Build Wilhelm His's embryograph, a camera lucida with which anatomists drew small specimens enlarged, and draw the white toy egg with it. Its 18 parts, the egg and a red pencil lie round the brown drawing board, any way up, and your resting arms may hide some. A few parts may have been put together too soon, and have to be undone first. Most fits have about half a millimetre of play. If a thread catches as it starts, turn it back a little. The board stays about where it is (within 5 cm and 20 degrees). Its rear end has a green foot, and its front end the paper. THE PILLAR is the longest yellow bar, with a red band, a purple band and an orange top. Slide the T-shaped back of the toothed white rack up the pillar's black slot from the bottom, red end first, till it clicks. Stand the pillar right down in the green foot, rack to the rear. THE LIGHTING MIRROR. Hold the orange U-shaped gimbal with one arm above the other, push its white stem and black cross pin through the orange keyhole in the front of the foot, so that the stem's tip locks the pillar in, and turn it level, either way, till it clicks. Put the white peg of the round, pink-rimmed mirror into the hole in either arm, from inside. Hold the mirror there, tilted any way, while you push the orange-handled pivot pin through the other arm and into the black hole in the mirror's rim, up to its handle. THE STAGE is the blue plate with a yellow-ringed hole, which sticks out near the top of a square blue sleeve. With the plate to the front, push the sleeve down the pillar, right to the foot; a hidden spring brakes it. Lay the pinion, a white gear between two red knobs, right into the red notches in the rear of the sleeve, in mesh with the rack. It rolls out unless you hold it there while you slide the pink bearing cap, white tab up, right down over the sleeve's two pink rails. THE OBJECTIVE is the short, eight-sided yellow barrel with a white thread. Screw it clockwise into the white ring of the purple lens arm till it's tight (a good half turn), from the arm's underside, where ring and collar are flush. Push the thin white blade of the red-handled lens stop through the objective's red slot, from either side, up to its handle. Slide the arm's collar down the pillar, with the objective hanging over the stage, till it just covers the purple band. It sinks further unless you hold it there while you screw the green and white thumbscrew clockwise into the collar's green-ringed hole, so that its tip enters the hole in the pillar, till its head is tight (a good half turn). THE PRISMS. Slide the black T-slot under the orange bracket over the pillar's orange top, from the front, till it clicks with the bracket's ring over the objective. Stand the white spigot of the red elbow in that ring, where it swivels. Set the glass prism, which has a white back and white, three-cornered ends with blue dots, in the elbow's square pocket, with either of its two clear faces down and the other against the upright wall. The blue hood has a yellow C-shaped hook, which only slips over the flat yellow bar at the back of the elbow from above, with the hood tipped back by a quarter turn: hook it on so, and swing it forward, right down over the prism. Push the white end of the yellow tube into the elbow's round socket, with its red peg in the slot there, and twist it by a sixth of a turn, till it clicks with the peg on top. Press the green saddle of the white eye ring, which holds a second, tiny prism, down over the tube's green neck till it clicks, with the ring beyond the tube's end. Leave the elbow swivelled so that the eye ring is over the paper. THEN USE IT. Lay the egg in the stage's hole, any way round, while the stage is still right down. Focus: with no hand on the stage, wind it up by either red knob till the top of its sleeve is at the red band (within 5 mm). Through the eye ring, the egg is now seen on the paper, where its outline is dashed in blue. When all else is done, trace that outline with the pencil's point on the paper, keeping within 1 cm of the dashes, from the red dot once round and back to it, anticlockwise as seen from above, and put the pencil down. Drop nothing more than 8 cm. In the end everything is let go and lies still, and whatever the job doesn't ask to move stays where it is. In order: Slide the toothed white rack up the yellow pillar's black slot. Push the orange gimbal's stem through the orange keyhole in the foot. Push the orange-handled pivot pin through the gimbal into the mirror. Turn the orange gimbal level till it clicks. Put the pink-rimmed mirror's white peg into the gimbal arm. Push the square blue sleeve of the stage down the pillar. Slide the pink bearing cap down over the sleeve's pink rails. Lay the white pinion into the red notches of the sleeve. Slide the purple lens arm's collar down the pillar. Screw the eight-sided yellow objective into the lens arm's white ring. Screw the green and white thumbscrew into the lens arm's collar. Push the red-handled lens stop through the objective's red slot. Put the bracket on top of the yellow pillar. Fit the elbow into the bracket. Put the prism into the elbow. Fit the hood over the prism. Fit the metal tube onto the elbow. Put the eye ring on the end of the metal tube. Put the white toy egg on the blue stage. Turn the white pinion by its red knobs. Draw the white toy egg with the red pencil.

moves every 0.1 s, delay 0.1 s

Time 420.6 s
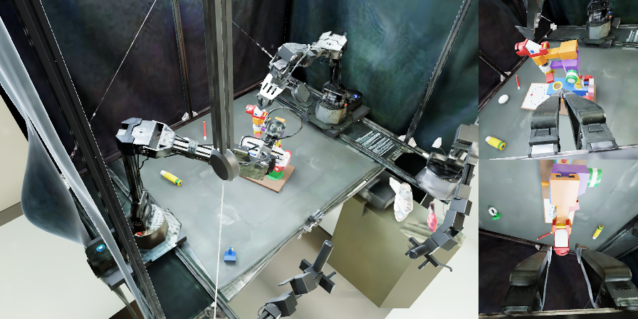C545 R519674493477595519453506412033 L520685463514534593593526476000

R495491504499501503500
R495491504499501503500
R496493504
R497495503
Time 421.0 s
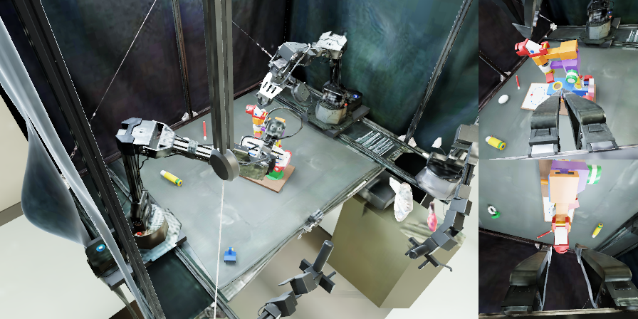C545 R518673493476595519453506412033 L520685463514534593593526476000

R498496502
R498496502
R499497502
R499498502
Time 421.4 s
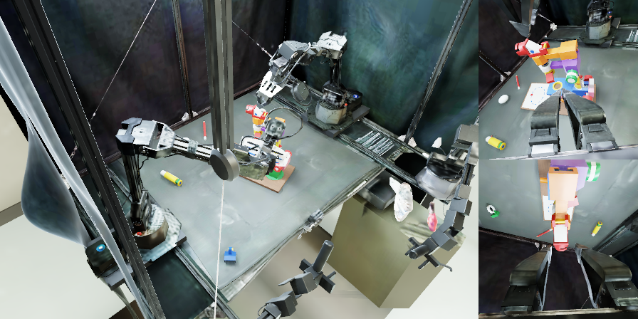C545 R518672493475595519452505412033 L520685463514534593593526476000

hold
hold
hold
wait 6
R508498497498504500500 L501509488496501498540
